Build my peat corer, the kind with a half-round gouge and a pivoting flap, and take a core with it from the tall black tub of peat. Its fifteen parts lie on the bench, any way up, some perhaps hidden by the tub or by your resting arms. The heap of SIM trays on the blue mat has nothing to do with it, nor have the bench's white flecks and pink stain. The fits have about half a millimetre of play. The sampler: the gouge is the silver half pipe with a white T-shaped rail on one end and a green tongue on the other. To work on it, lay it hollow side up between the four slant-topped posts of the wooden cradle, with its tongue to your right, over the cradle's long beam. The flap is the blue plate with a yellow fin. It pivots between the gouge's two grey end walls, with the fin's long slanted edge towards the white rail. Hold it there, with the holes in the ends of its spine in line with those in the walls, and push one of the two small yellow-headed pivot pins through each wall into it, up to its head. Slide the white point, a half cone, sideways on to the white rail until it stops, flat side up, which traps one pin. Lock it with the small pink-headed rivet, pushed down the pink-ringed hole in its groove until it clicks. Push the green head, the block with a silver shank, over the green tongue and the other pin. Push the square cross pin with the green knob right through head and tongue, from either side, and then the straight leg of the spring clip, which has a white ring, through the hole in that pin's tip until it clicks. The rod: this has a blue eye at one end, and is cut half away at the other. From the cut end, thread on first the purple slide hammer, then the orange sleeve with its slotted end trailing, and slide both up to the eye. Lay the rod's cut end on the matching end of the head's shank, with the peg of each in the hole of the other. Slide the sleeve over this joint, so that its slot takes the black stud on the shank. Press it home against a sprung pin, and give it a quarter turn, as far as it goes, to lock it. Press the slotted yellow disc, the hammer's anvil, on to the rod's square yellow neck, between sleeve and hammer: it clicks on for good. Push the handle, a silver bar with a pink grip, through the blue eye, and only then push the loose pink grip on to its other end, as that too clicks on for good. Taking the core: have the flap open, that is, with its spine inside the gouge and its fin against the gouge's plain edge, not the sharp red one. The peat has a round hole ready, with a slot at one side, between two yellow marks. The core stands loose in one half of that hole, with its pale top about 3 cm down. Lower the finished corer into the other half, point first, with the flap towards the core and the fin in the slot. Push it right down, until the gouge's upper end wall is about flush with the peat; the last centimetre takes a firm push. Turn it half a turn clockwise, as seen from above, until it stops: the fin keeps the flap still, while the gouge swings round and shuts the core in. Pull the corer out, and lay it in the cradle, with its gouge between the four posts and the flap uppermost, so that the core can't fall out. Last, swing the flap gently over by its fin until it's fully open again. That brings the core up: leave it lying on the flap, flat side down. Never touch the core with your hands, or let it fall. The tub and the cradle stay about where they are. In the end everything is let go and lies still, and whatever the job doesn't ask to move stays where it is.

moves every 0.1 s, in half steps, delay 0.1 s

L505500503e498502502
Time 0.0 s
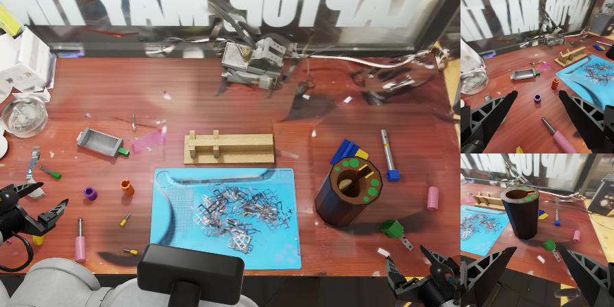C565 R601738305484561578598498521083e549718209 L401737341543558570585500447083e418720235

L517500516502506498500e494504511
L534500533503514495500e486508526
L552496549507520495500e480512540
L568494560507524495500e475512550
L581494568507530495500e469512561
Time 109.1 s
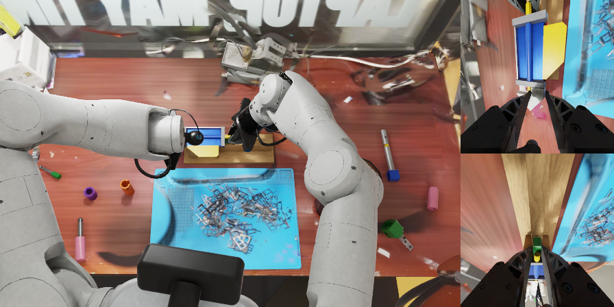C565 R502764387450587501500501400020e553669319 L469758384501592539501539408034e419640333

hold
hold
hold
R510486502 L500484490
R518470501 L500468484
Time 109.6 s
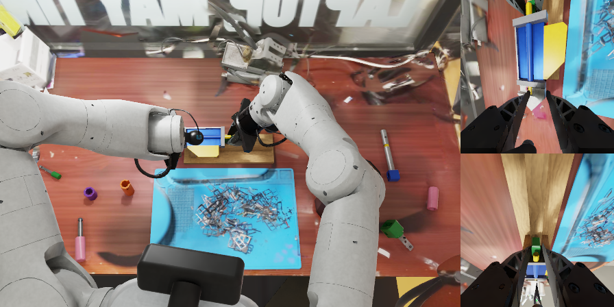C565 R503763387450587501501501400024e554667319 L469757383501592539500539408036e418639332

R522462501500500500521 L502458486500500498508
R520462499498500500521 L500458486500500498508
R512478498500500500511 L501474492500500500505e500474490
R502492500 L502490498e508486497
hold
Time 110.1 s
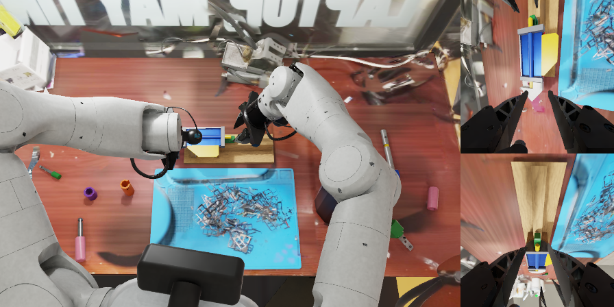C565 R507756387450587501500502400044e558663319 L469750380502592539501539408044e416634330

hold
hold
L467506499495494505500e495496497
L388514493484478515500e481484485
L299516481473460524500e463472471
L249504460468446525500e453464459
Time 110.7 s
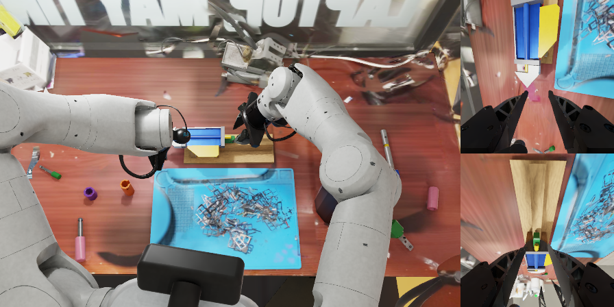C565 R507757387450587501501502400044e558663319 L454752378491595530507531405044e414632328

L255490437467440521500e450466455
L303482430472446515500e457472458
L379486448483464507500e471484470
L453492481494486503500e486494486
L491496497
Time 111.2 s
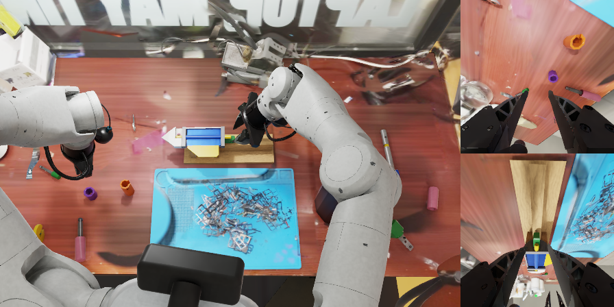C565 R507757387450587501501502400044e558663319 L407751363472596499543511410044e405626319

hold
hold
hold
L469512485496492501500e487508496
L393540440487476506500e460528488
L315570377478458514500e434550476
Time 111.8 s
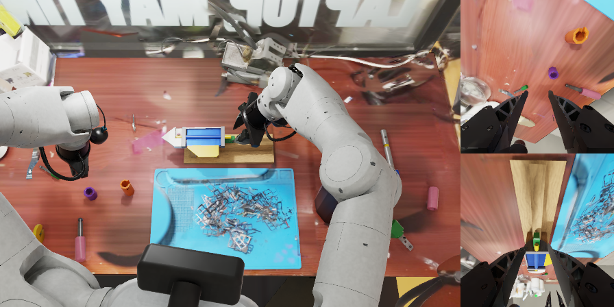C565 R507757387450587501501502400044e558663319 L398753359470595494548509413044e400628317

L287584317469450519500e422562466
L315572298466454517500e429562460
L383546348478470512500e453542469
L453520430491488505500e479518485
L490504485
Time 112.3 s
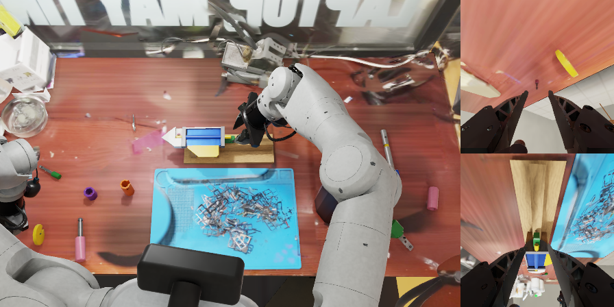C565 R507757387450587501501502400044e558663319 L361767323465587465572500431044e387639311

hold
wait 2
L493518495e494516501
L481552483e484544499
L476560473e481552495
L486536476e489530496
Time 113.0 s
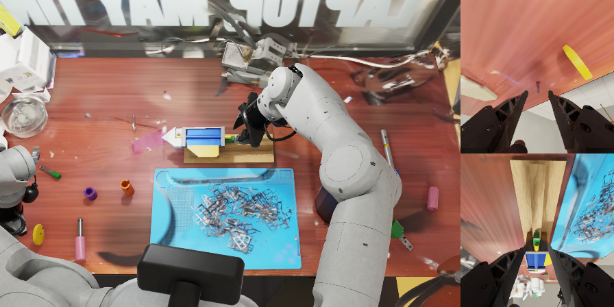C565 R507757387450587501501502400044e558663319 L358775321465587465572501430044e386643311

L496510490
hold
hold
hold
L500502500500500500460
L500502500500500500460
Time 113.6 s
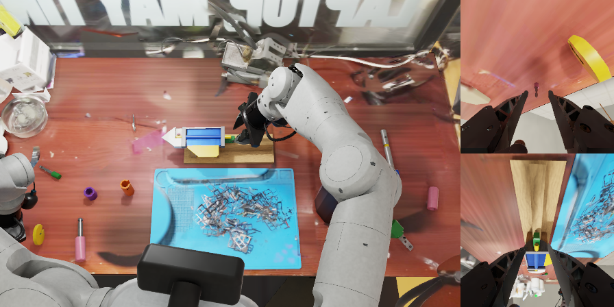C565 R507757387450587501501502400044e558663319 L358776319465587465572500431029e384646310

L500500500500500500471
L500500500500500500491
hold
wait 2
L500456500
L500410500
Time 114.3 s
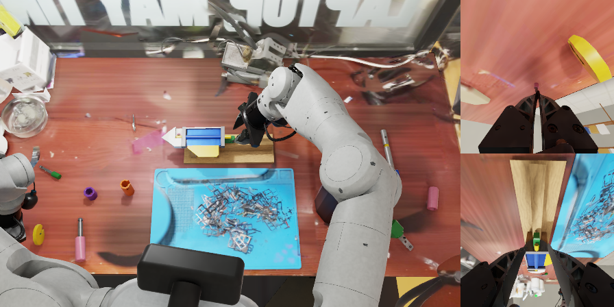C565 R507757387450587501501502400044e558663319 L358775319465587464572500431004e385645310

L500432512
L499474516e512474502
L501496504e509492509
L498496500
hold
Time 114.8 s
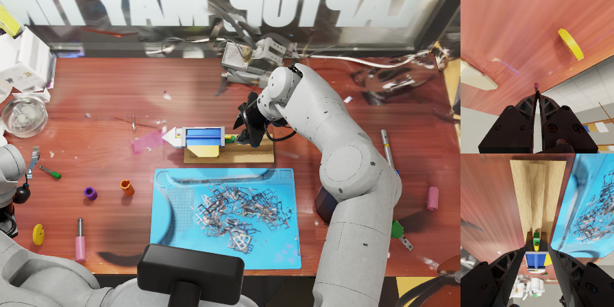C565 R507757387450587501501502400044e558663319 L358765320465587465572501431004e387636309

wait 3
L522496523505500493497e507492503
L563490567513502482497e516482510
L571486582515504479497e520478511
L538490549509504491497e511488506
L506496513
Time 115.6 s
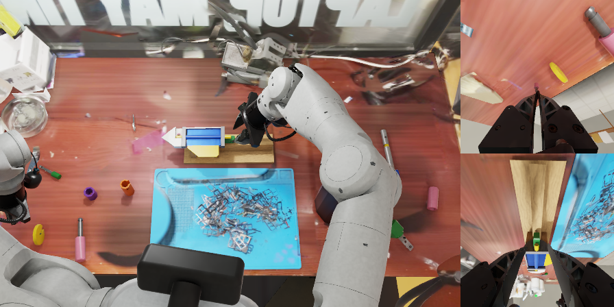C565 R507757387450587501501502400044e558663319 L368763331475592472571498429004e389633310

hold
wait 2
L522502513503500493497e502498502
L584504544509504478497e512494510
L668500577516508457497e523488521
L746486595519514438497e537484529
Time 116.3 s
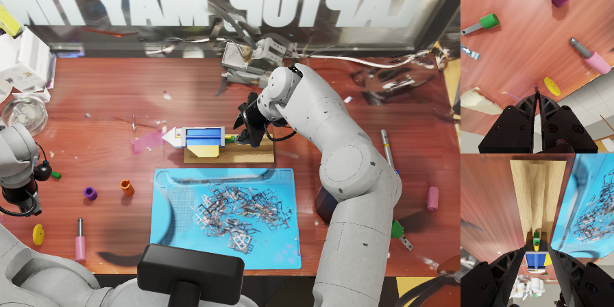C565 R507757387450587501501502400044e558663319 L386764339490597478569491428004e392632312

L804460594519518426497e546484535
L842426574518522418497e553484538
L704448533509516452497e534490523
L701432507507518452497e534492521
L778388493507522428497e547492527
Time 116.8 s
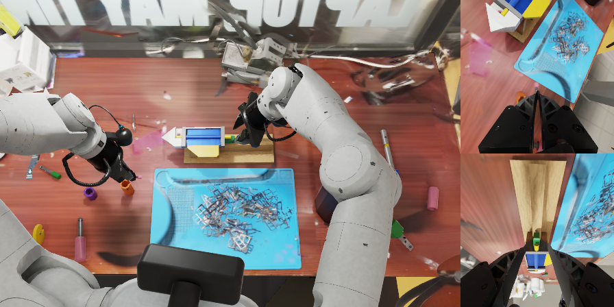C565 R507757387450587501501502400044e558663319 L454749355545589489545467417004e402628319

L692416488504518451497e536492521
L655420470502516459497e533496517
L690388456500516445497e537496518
L676384446498520450497e537496518
L597434461498512472497e524500512
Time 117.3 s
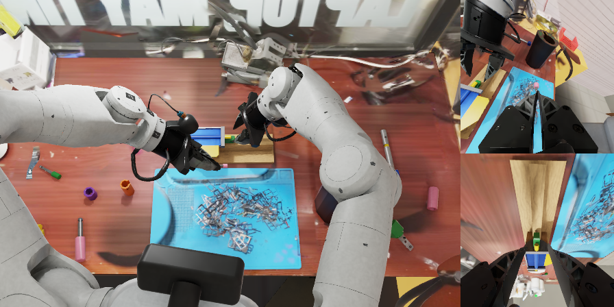C565 R507757387450587501501502400044e558663319 L503723349578560482514456411004e410627324

L536476482500504488497e509500505
L507496495
hold
hold
hold
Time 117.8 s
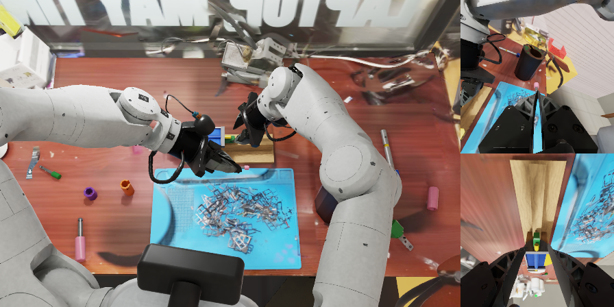C565 R507757387450587501501502400044e559663318 L511718345582553479506455411004e412627325

R501498496496504503500e506502499
R504496485489512510500e523504492
R505490469481522521500e548508482
R507478456473532533500e572512471
R508460450468538541500e589514458
R510436450467540548500e596514442
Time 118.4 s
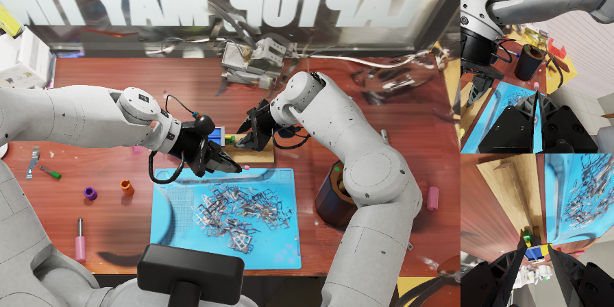C565 R508752381435576500482484403044e569664313 L511718345582553479506455411004e412627325

R517412453466540552500e600514430
R525390456468538554500e598514416
R534374458472534551500e591510407
R540362459475528548500e580506403
R546362458483522545500e566502403
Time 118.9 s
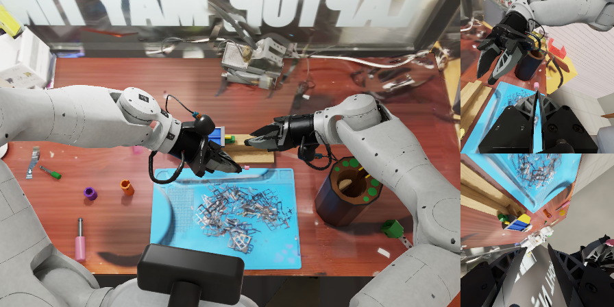C565 R517722369408537511467442425044e595667292 L511718345582553479506455411004e412627325

R546374458488518538500e552500407
R541394461490514530500e538498419
R529418467493508521500e525496439
R519454479496504513500e513498466
R505482491e504500487
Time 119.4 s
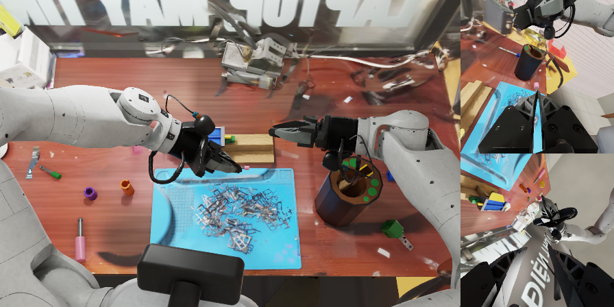C565 R526698361403516520474430434044e605667274 L511718345582553479506455411004e412627325

R499498496
hold
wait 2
R494508489497502507500e503506491
R486526460492506524500e508518470
R479546430484514539500e512530446
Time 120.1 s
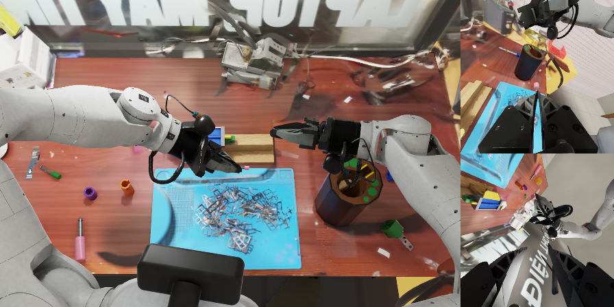C565 R525698358403507522480427435044e606668269 L511718345582553479506455411004e412627325

R481560414473524549500e511532427
R489556417469532547500e510522423
R499548429470532539500e506510434
R503530455479522523500e503502457
R501516480491508507500e501500484
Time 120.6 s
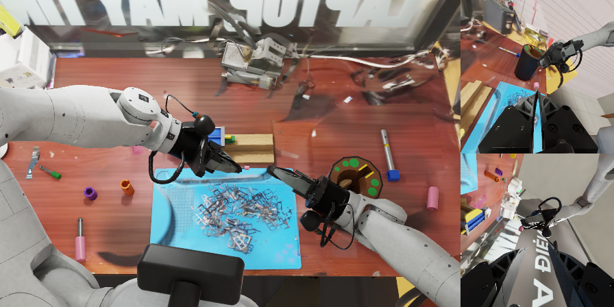C565 R524709341414481547496410456044e608673255 L511718345582553479506455411004e412627325

R499504496
hold
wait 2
R490510504495506509500e497512509
R473536508484520529500e489542522
R456566503474528539500e480570529
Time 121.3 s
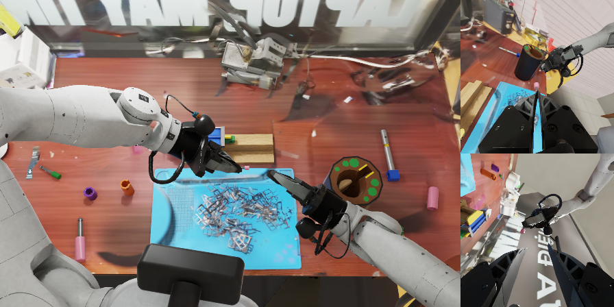C565 R523711343421475555501408460044e607675255 L511718345582553479506455411004e412627325

R463566494474524530500e481562519
R481534493488510514500e489530508
R493508495
hold
hold
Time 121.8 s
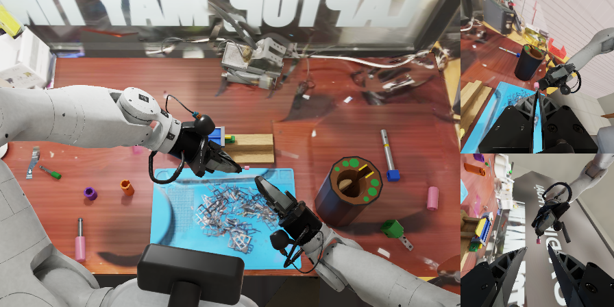C565 R518719342430472566510405470044e605683260 L511718345582553479506455411004e412627325

hold
R491496507e498500512
R477486524e498494537
R465478534e494486556
R468478525502496498500e495484547
R481490511e497490523
R496496503
